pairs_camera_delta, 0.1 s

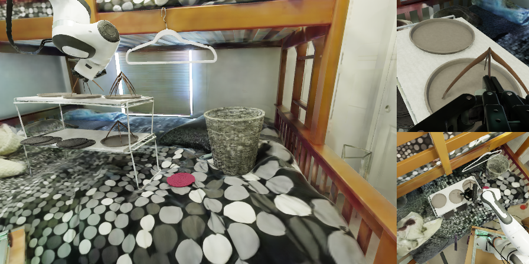R -480 -227 888, -62 22 75, 72 -21 66, 4. Camera 587, -2 -95 -31

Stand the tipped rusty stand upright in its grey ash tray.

position x=-3 y=-3 z=-3 rotation rx=-1.6 ry=-0.7 rz=+2.3 grip=-4
